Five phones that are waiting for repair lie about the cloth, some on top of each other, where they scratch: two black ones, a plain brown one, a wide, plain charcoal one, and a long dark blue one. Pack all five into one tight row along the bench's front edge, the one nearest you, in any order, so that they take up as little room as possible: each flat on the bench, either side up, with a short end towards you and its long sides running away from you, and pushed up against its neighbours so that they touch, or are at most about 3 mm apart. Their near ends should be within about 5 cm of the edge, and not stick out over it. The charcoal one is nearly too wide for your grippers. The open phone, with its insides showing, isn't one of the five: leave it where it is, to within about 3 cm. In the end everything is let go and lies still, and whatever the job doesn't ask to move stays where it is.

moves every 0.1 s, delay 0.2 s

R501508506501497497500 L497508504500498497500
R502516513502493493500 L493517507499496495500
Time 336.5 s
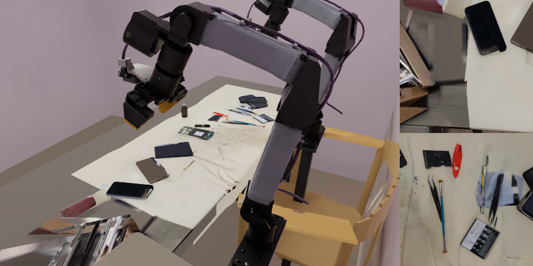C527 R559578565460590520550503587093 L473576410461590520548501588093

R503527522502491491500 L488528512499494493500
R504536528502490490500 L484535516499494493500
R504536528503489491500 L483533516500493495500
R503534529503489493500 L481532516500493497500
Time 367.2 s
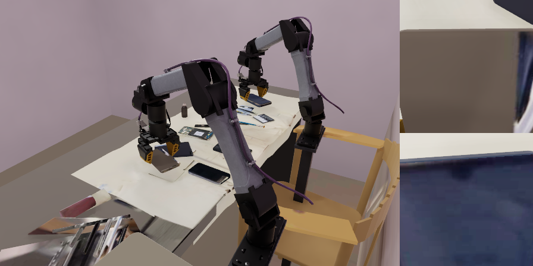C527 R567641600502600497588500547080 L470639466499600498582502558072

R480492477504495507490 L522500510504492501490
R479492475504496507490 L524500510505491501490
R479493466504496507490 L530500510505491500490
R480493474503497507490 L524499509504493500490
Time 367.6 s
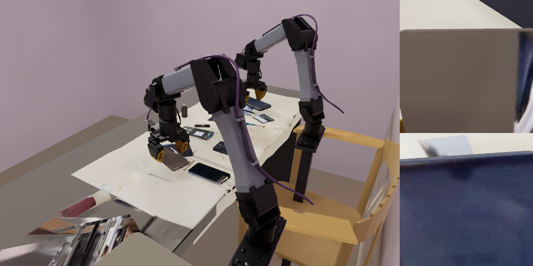C527 R563641589501600497583500555080 L478639468499600499578502562072

R480493475503498507490 L524499511505492500490
R479494474503498507490 L526500510505491500490
R479495466503497507490 L532501509504491500490
R481495472502497506490 L526500509504493500490
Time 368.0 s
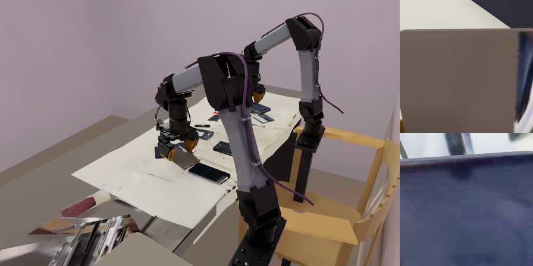C527 R560640579500600498579501561080 L486639470498600500575501566072

R481494473502498507490 L525500510505492500490
R480495472502499507490 L524501509505491500490
R480496464502498507490 L529501508504491499490
R481495472501498506490 L524501508504493499490
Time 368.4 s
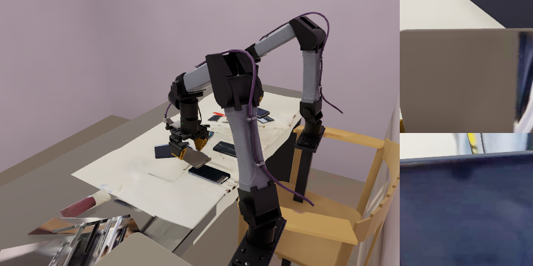C527 R556640568499600499574502567080 L494639472498600501572501569072

R481495472501499506490 L524501508504492499490
R480495470501499507490 L523502507504491499490
R479495462501497507490 L528502507504491499490
R482495471501498507490 L523502507504493500490
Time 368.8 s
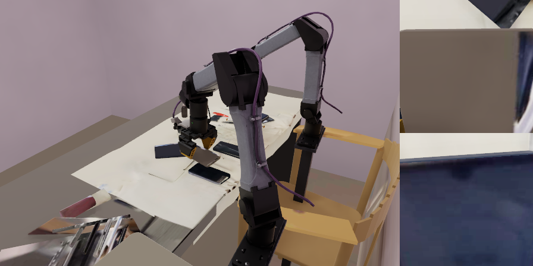C527 R552640557498600499570503572080 L501638473498600501568500573072

R481495472501499507490 L521503506504492500490
R481496470501500506490 L519504506504491500490
R479496462501498506490 L521505506504490499490
R482495471501499506490 L517504506504492500490
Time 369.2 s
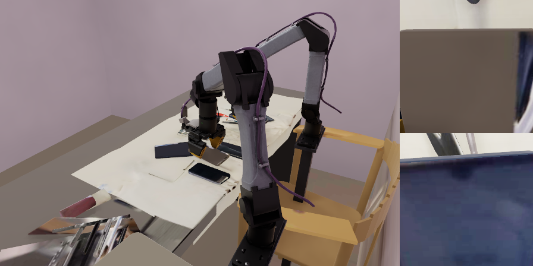C527 R549640546496600499564503576080 L508639475498600502565499576072

R482496472501499507490 L516506506503492500490
R481497470501499507490 L516508505503491499490
R481497467501498507490 L516510505502491499490
R480501465501496506490 L514514503500492499490
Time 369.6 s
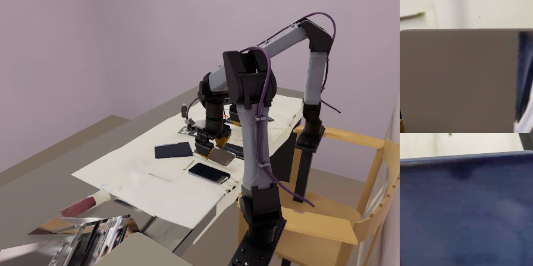C527 R546640535495600499559504581080 L514640476499600503560498580072

R481504470500497505490 L511516503499494499490
R481506476500497504490 L508519501498495499490
R483512483501499501490 L506521500497496499490
R484514489501500500490 L504522499497497499490
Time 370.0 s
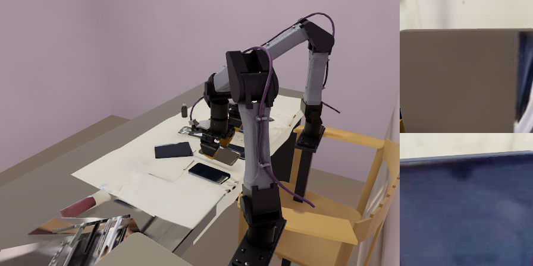C527 R543640524493600498551505586080 L517640477499600504556497583072

R483513492501501500490 L504523499496498498490
R482509494501501501490 L504522499496498498490
R481507496 L504522499496498499490
R481506497501501502490 L503521500497498499490
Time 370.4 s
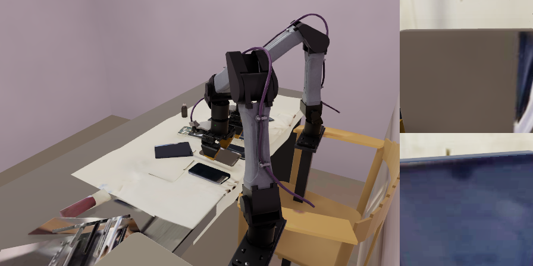C527 R543645520498600498549503587080 L518642477499600503555498583072

R482505498 L503519501498498499490
R483506498501502501490 L503520501497499499490
R485507498501502501490 L503521500497499499490
R485505498 L503520500497499499490
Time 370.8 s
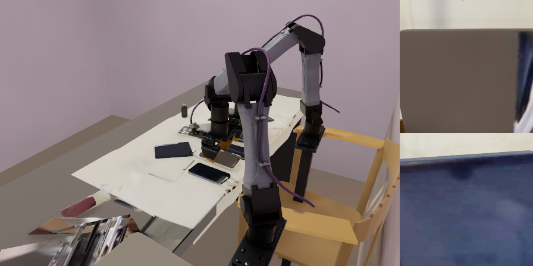C527 R542648519501600498549501587080 L518644477499600502555499584072

R486502499501502502490 L503517501
R486501499501502503490 L503515501
R486501499501501503490 L503514501
R486501499501501503490 L503514501
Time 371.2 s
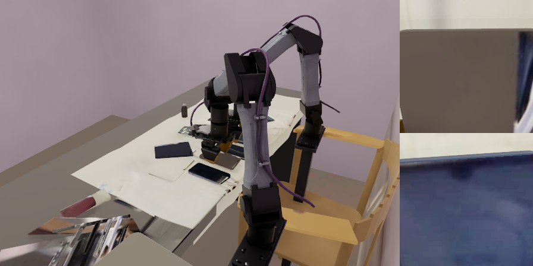C527 R542649519502600498549500587080 L518645477500600500555500584072

R486501499501501503490 L503513500
R488501499501501503490 L503508500
R491500499 L502504499
R494500499 L501502497
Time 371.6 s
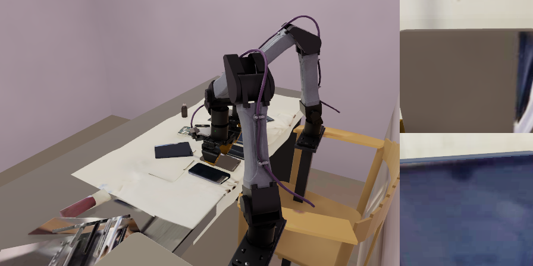C527 R540649519502600499549500587080 L518648478500600500554500584072

R495500499 L501502496
R496500499 L500502496
R497500500 L500501498
R498500500
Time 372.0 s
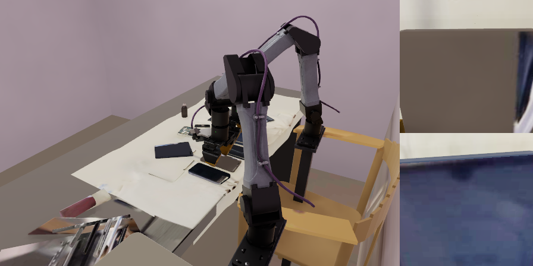C527 R540649519501600500550500587080 L519649478500600500554500584072

R498500500
R498500500
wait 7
R499499500498500501514 L500492499502500500514
R499498499496500501508 L500484499504500501508
R502496498491500500506 L490473502506495502506
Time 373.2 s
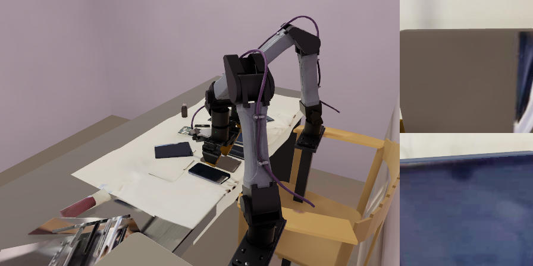C527 R539649519501600500550500587080 L519649478500600499554501584072

R512494497487499495500 L480462506508489503500
R515494496487499494500 L480461507509489503500
R519493494485497493500 L470464511507487503500
R523494491484496491500 L463470513505486503500
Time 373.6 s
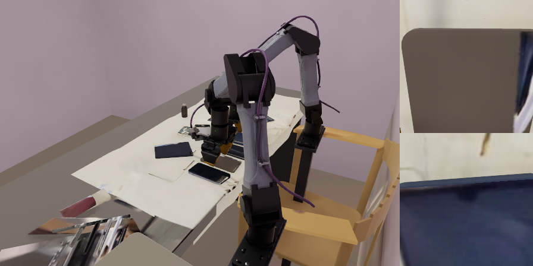C527 R536649519497600495551506586088 L517646478500600501551499586079

R526493490482495490500 L456475516503484503500
R529494488483495489500 L452485514501483503500
R531494487484495488500 L454497509498483502500
R533495487484496487500 L456500506496484501500
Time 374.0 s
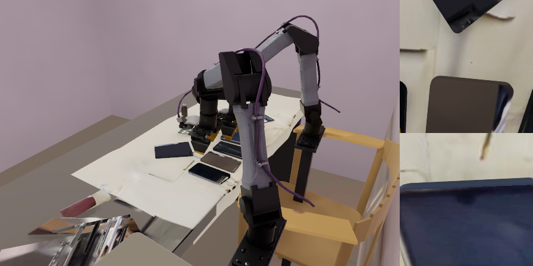C527 R536648519496599485551515585088 L506638483496600509538493592079

R532496487486496487500 L455498507497483501500
R530496488489497488500 L454495509498483502500
R528497489491497488500 L457495507498483502500
R527497490492497489500 L460498505498482502500
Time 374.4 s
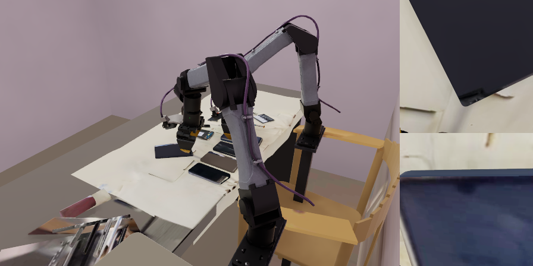C527 R537647519498597477550521584088 L492638488495600507522494597079

R527498491492498489500 L465500503497483502500
R526498491493498489500 L469501502497484501500
R525498492494498490500 L479500499497488501500
R522499494496499491500 L483501497497488501500
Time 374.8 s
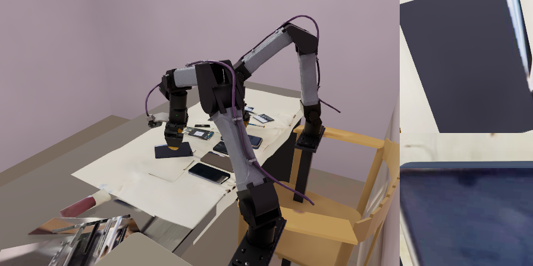C527 R538647518500597475549522584088 L479638492492599507506494600079

R518499497497499492500 L485502496497488501500
R514500499499500494500 L483503499498487501500
R510501501500500496500 L483504498498488501500
R505502503 L485503497498489501500
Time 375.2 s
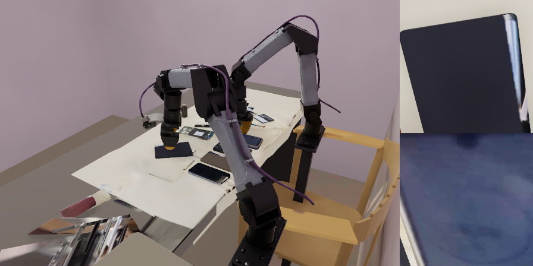C527 R542646516506595470549524584088 L475639493491599505496495600079

R503502503 L488503496498491501500
R502502503 L490504497498492501500
R501502503 L491506497497493501500
R501502502 L491506497497494501500
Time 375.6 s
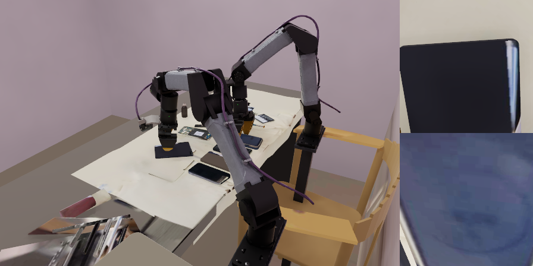C527 R544646515508595469550524584088 L472641494491599504487495599079

R501502502 L492504496498495501500
R501502502 L494500495498497501500
R499501502 L494498495498497502500
R498500502 L494498495498498501500
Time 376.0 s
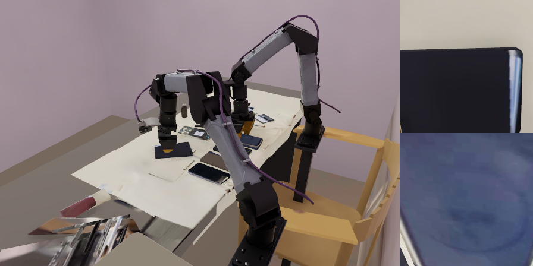C527 R544646516509595469550523584088 L471643495491600503483496599079

R498500501 L494498495
R498499501 L495499496
R498499500 L496500497
R497499500 L499502498
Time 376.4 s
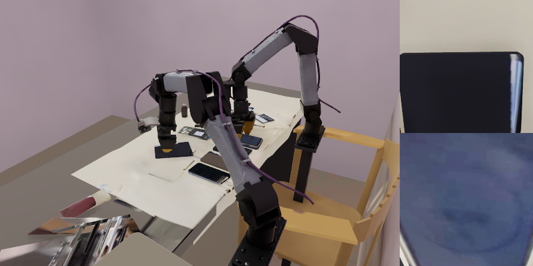C527 R545646516509595470550522584088 L470642494490599502482496598079

R498499500
R498499500
R498499500
R498499500
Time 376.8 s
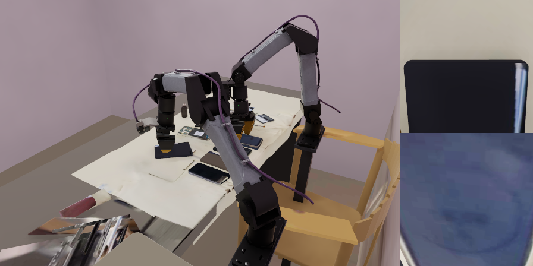C527 R545646516509595470550522584088 L469643493490599501481497598079

R498499500
R498499500 L499503500500500500513
R498499500 L498507500499500500513
R498499500 L498510500499500499508
R498499500 L498512500
R498499500 L498508501499500499500
